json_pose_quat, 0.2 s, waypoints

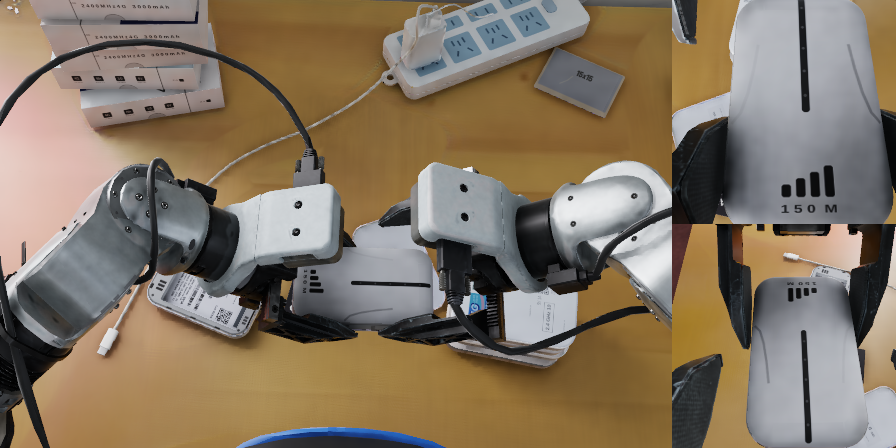R 261 -22 189, -1 81 -59, 100 0 -1, 80. L 262 13 156, -2 -78 -62, -100 1 2, 64. Camera 42 8 739, 42 2 -91, 4 -100 0
{"right": {"position": [0.261, -0.022, 0.189], "rotation": [0.324, -0.634, -0.627, -0.316], "gripper": 0.080}, "left": {"position": [0.262, 0.013, 0.156], "rotation": [0.315, 0.637, -0.637, 0.297], "gripper": 0.064}}

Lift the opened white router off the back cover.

{"right": {"position": [0.262, -0.019, 0.183], "rotation": [0.317, -0.633, -0.634, -0.312]}, "left": {"gripper": 0.049}}
